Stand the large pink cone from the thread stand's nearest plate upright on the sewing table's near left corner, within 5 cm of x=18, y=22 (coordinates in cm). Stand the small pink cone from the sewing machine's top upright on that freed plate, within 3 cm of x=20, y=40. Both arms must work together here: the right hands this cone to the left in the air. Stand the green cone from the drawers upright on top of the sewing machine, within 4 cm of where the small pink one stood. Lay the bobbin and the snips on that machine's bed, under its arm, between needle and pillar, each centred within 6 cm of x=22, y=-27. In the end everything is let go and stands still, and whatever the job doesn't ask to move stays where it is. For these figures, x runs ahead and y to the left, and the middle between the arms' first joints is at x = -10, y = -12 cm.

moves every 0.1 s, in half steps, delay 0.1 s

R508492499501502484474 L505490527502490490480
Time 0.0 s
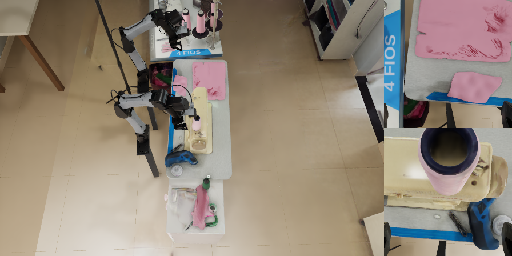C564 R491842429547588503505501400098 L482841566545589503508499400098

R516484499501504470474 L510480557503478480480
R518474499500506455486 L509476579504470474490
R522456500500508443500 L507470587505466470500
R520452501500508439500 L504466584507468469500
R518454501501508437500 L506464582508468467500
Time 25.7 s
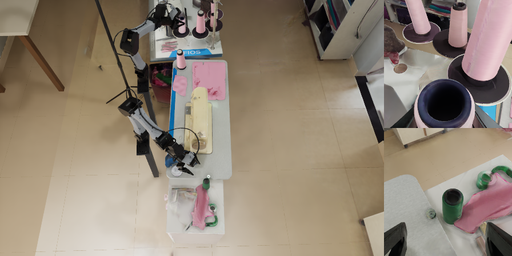C564 R504880373572554457448502415070 L485853628583540539543498410041

R501548484501514506500 L494510509502498500526
R498546486503512507500 L494506509
R498542487503512507500 L477492494500502502500
R498540489503510509500 L459484477495504503500
R499540492503508509500 L453468467495504503500
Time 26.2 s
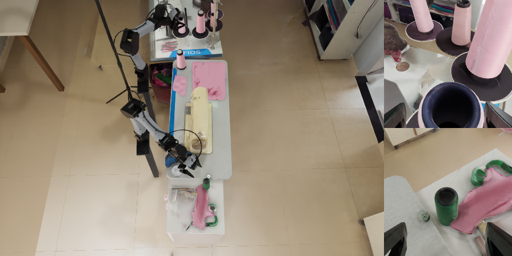C564 R505884371569555452442502419070 L484854629582540540544498410067

R499542494503506509500 L454450460500506500500
R499536494503504509500 L474454465502508498500
R497530495501504506500 L478454472502508498500
R496526497501502506500 L482458475502508498500
R496524497501502506500 L484462477502506498500
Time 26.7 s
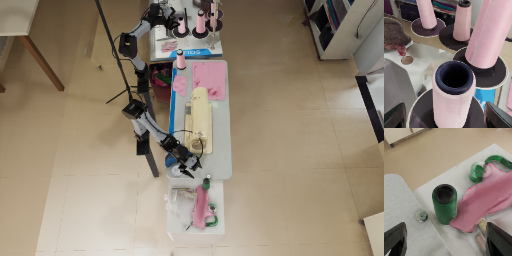C564 R505886370566556451440502420070 L476850626581542540546496411067

R494526499501502506500 L486458477504506499500
R494526499501502506500 L488458478504506499500
R494524499501500506500 L489464480504506499500
R496520499 L489466480505506497500
R498510500 L489466480505506497500
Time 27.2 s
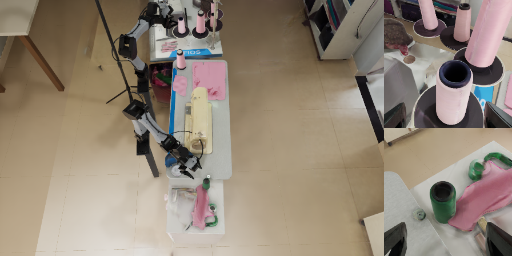C564 R505889370565557450439501421070 L473847625581542540546496411067

L493468481505506497500
L493466481504506499500
L493464481504506499500
L491462482507506497500
L491462482507506497500
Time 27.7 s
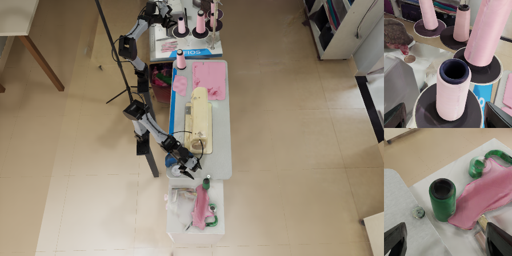C564 R505890370565558451439501421070 L471845624581542540546496411067

L495466483507506497500
L499470484507506497500
L501472484507506497500
L499474484504506499500
L501474484504506499500
L501474484504506499500
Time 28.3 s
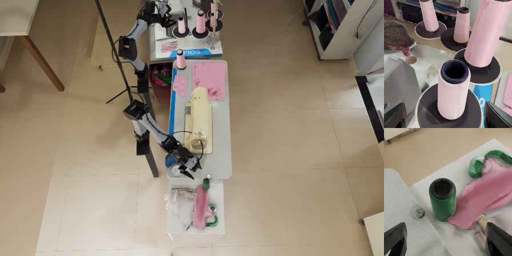C564 R505890370565558451439500421070 L470844624581541541546497411067

L500476488505504497500
L500486490
L501496496
hold
hold
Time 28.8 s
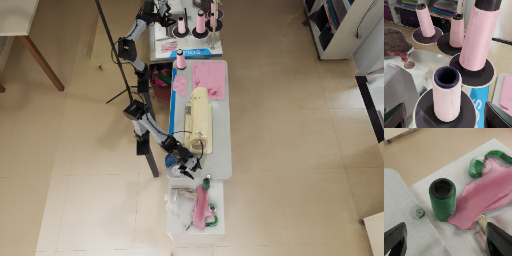C564 R505890370565558451439500421070 L470840622583539540544498410067

hold
R520510487498500498500
R541522475497502493500
R553538466
R557536463497502495500
R559518464495500493500
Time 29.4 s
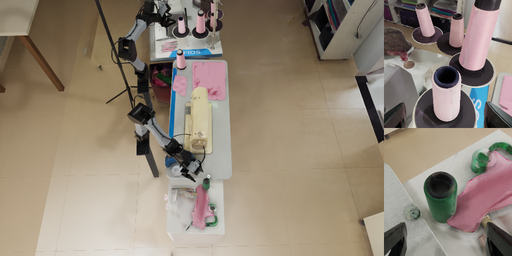C564 R508898367563561452439500421070 L470840622583539539544498410067

R558506468493500491500
R545496477495500491500
R538500482495500493500
R535502484497500495500
R531500485
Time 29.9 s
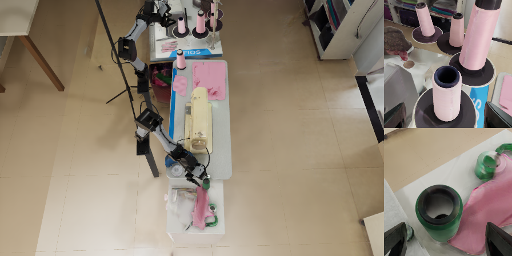C564 R514903363564560451439500421070 L470840622583540539544498410067

R529500487
R527498486
R526496488
R524498488
R524498488
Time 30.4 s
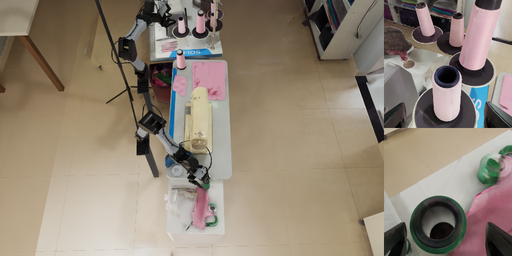C564 R517906361564560451439500420070 L470840622583540539544498410067

R526498488
R526498488
R524498488
R524498490
R520496491498502498460
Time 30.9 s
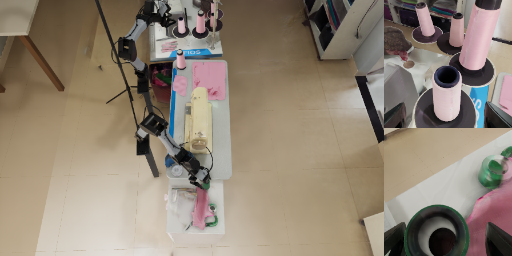C564 R519907360564559451439500420070 L470840622583540539544498410067

R517494493498502498460
R515492495498500498460
R515494496500500498461
R515494496498500498461
R515494496498500498461
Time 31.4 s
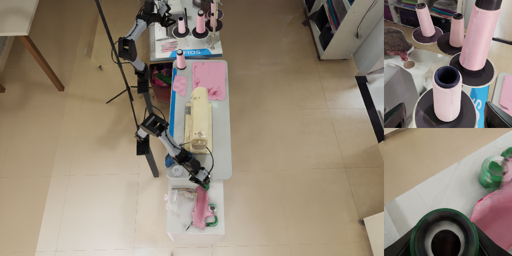C564 R520907359564559451439500421039 L470840622583540539544498410067

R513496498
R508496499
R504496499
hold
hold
